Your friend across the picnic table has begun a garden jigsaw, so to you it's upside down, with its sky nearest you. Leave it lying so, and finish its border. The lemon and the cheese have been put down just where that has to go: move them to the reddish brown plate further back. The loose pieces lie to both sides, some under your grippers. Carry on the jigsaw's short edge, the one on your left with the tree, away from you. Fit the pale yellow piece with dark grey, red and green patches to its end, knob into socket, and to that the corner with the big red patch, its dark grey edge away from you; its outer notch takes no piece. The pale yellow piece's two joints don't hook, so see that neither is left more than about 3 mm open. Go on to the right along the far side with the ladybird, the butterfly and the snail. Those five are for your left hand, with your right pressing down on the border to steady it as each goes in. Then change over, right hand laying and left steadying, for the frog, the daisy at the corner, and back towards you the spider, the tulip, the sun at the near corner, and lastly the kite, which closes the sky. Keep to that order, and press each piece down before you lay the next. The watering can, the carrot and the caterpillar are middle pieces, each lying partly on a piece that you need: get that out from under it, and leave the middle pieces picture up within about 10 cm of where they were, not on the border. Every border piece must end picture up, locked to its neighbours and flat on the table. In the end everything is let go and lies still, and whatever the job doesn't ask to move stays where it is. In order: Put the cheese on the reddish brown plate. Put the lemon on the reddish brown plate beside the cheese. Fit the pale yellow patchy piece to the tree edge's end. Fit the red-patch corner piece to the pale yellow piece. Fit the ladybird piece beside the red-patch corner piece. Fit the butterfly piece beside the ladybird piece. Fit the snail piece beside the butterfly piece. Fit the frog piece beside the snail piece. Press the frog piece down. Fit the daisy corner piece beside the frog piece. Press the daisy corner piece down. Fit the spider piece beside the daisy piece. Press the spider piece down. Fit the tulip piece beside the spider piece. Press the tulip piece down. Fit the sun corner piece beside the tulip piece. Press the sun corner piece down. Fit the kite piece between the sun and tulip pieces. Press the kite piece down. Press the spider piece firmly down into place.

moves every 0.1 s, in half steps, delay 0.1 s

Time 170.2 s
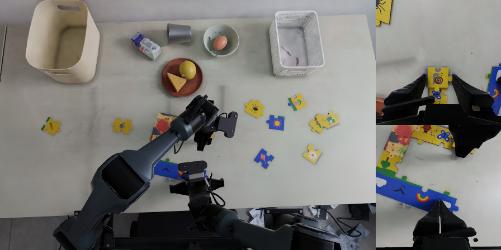C578 R504705251494592539599502512000 L516704288513599496476499403063

R506508497 L499494504
R506508497 L499494504
R507508499 L499492504
R507508499 L499490504
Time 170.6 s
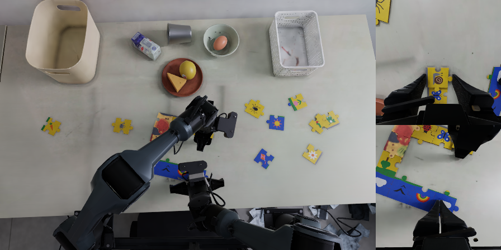C578 R504705251494592539599502512000 L516705288513599496476499403063

R506508497 L499490504
R506508497 L500490506
R507508499 L500490506
R507508499 L501490504
R506508497 L500492503
R506508497 L501494501
R507508499
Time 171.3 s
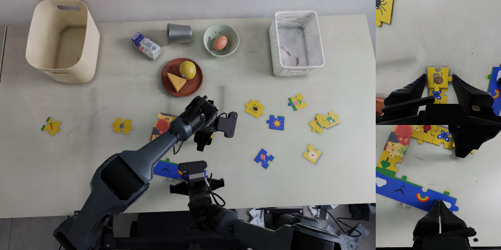C578 R504705251494592539599502512000 L516704288514599497476500403063

R507508499
R506508497
R506508497
R507508499
R507508499 L499502499
R506508497 L500504497
R506508497 L500506497
R507508499 L501506496
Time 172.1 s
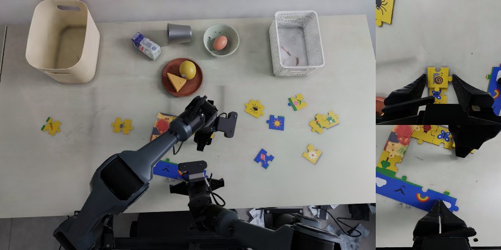C578 R504705251494592539599502512000 L516704288514599497476500403063

R507508499 L500506497
R507508499 L501506496
R506508497 L501506496
R506508497 L501506496
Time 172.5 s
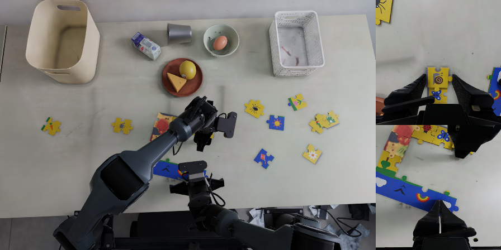C578 R504705251494592539599502512000 L516705288514599497477500403063

R507508499 L503506497
R507508499 L503506497
R506508497 L503508497
R506508497 L501510496
R507508499 L501510496
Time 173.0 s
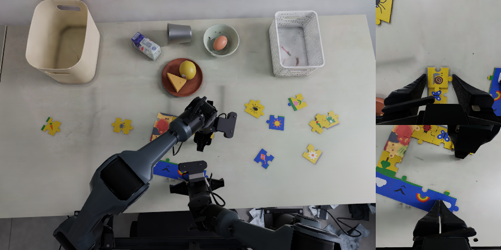C578 R504705251494592539599502512000 L516705288514599497477501403063

R507508499 L501510496
R506508497 L500508497
R506508497 L500508497
R507508499 L500508497
R507508499 L500508497
R507508499 L500508497
R506508497 L500506497
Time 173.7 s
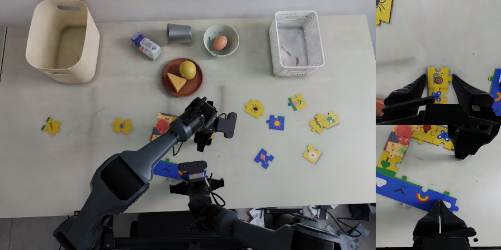C578 R504705251494592539599502512000 L516705288514599497477501403063

R506508497 L499504499
R507508499
R507508499 L500504497
R506508497
R506508497
R507508499 L499490499
R507508499 L499478499
R507508499 L496470507
R506508497 L496464518
R506508497 L496466518
R507508499 L497476514
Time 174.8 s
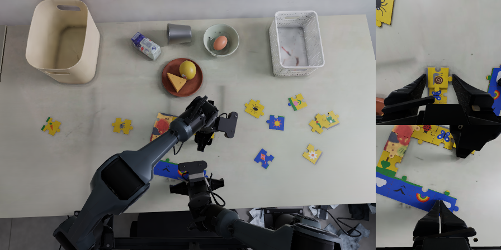C578 R504705251494592539599502512000 L516704288514599497476500403063

R507508499 L494486508
R506508497 L496488507
R506508497 L497492506
R507508499 L497494503
R507508499 L497498503
R506508497 L496498501
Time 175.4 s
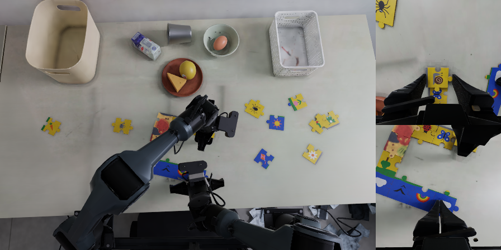C578 R504705251494592539599502512000 L516703288514599496476500403063

R506508497 L497498503
R507508499 L499498504
R507508499 L500496506
R506508497 L500494506
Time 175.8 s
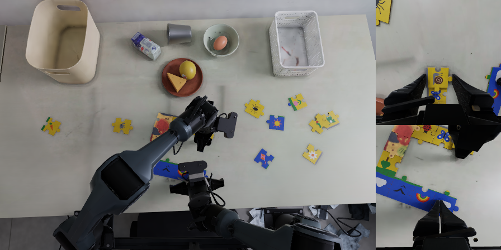C578 R504705251494592539599502512000 L516704288513599496476499403063

R506508497 L500494506
R507508499 L499494504
R507508499 L500492506
R507508499 L500492506
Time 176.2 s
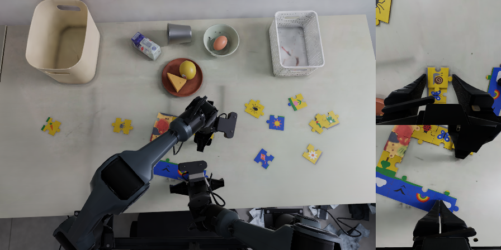C578 R504705251494592539599502512000 L516705288514599496476499403063

R506508497 L500492506
R506508497 L501492504
R507508499 L500494503
R507508499 L500494503
R506508497 L500494503
R506508497 L500494503
R507508499 L501494501
R507508499 L501496501
R506508497
R506508497
R507508499
R507508499 L500500500
R506508497 L500504497
R506508497 L500504497
R507508499 L500506497
R507508499 L499508496
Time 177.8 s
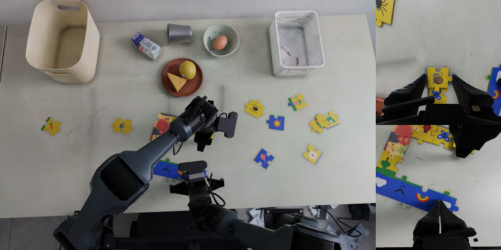C578 R504705251494592539599502512000 L516704288514599497477500403063

R506508497 L499508496
R506508497 L499510496
R507508499 L497510494
R507508499 L497510494
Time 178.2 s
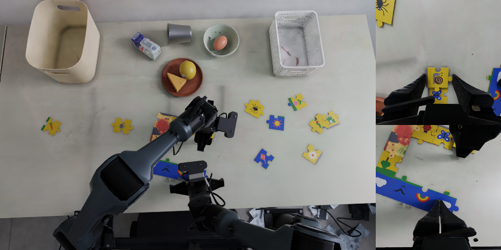C578 R504705251494592539599502512000 L516704289515599497477501403063

R506508497 L497512494
R506508497 L499512496
R507508499 L499514496
R507508499 L499514493
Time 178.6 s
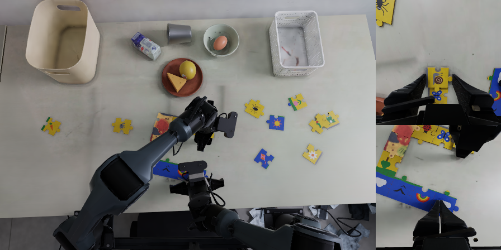C578 R504705251494592539599502512000 L516704289515599497477501403063

R507508499 L499514493
R506508497 L496514493
R506508497 L496514493
R507508499 L497514492
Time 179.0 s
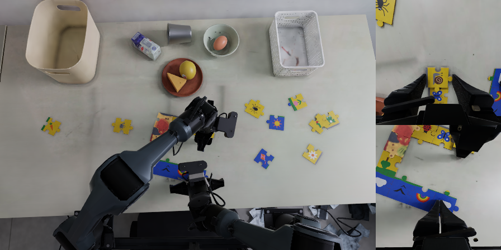C578 R504705251494592539599502512000 L516705289515599498477501403063

R507508499 L497512494
R506508497 L497510494
R506508497 L499508496
R507508499 L500508497
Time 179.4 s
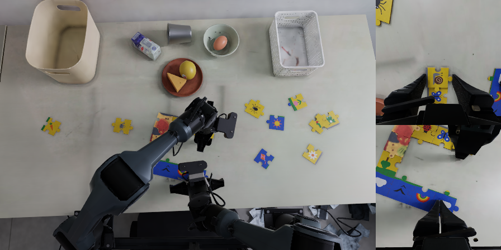C578 R504705251494592539599502512000 L516705288514599497477501403063

R507508499 L500506497
R506508497
R506508497
R507508499
R507508499 L500498500499500499490
R506508497
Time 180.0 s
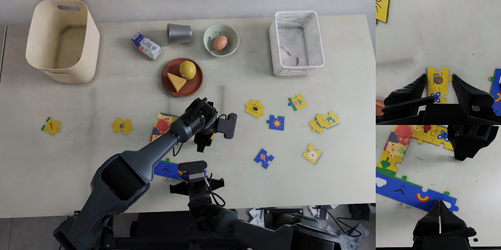C578 R504705251494592539599502512000 L516706288514599497477500403063

R506508497 L500498500499500499510
R507508499 L500498500500500500510
R507508499 L499498501500500500506
R506508497
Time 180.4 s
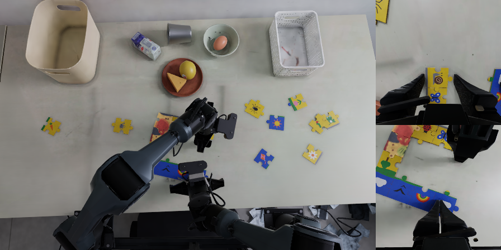C578 R504705251494592539599502512000 L516706288514599496477500403071

R506508497
R507508499
R507508499 L500478500
R507508499 L499456499
R506508497 L500460506
R506508497 L500468514
R506508497 L500486511501500499460
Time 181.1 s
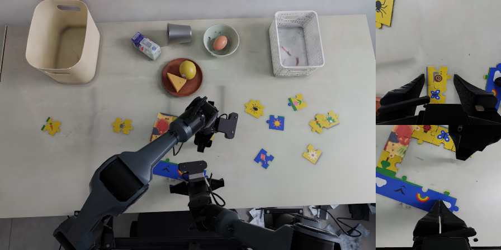C578 R504705251494592539599502512000 L516703288515599496476500403071

R507508499 L497500508500498500460
R507508499 L496510507500498500461
R507508499 L497514506500500500480
R506508497 L497514506500500500492
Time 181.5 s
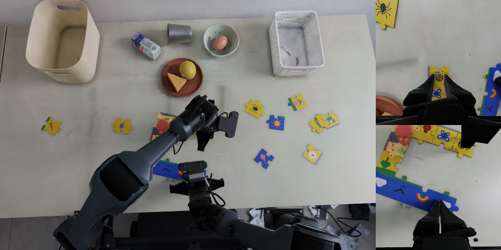C578 R504705251494592539599502512000 L516703288515599496476500403021

R506508497 L497510506
R507508499 L499504504
R507508499 L499502504
R506508497 L499502504
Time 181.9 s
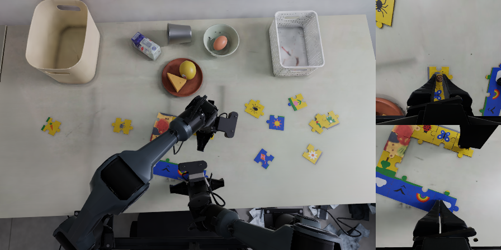C578 R504705251494592539599502512000 L516704288515599496476500403017

R506508497 L497502503
R507508499 L497508503
R507508499 L499512501
R506508497 L499516501
R506508497 L497516497
R507508499 L497512497
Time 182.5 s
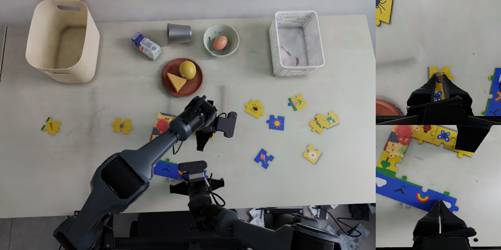C578 R504705251494592539599502512000 L516705289515599496476500403017

R507508499 L499510499
R506508497 L499510499
R506508497 L499510499
R507508499 L499508499
R507508499 L499508499
R506508497 L499508499
R506508497 L499508499
R507508499 L499508499
R507508499 L499506499
R506508497 L499506499
R506508497 L499506499
R507508499 L499506499
R507508499 L499506499
R506508497 L499506499
R506508497 L499506499
R507508499 L499506499
R507480499 L499482499
R507454499 L497456497
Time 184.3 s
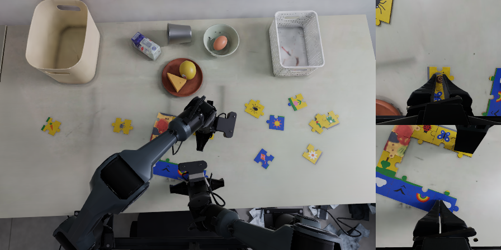C578 R504705251494592539599502512000 L516706289515599497476500403017

R523454489 L497458497
R538458479499504501500 L499458499
R561470485 L487456496501494496484
R579480492 L475454491501490493484
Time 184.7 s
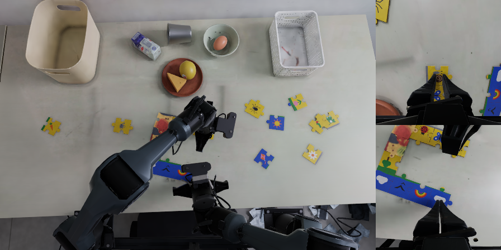C578 R508701249495593537599501512000 L515705288514599495476499403010

R581484499 L468458487503488492500
R578484505 L456466484501486490500
R578486507 L446470477501486487500
R572488507 L444472477501486487500
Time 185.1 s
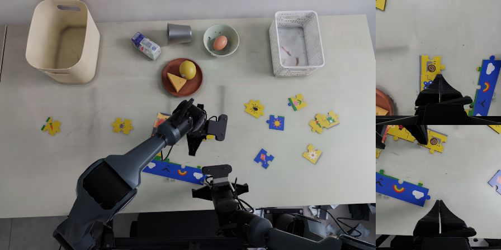C578 R522700247498593537600499510000 L509702284516599495481498402000

R564488516499508504540 L439474476503486489500
R555488527496520504540 L436474476504486487500
R542488528496522504540 L442474479504488487500
R549490533494524503535 L446476480504490487500
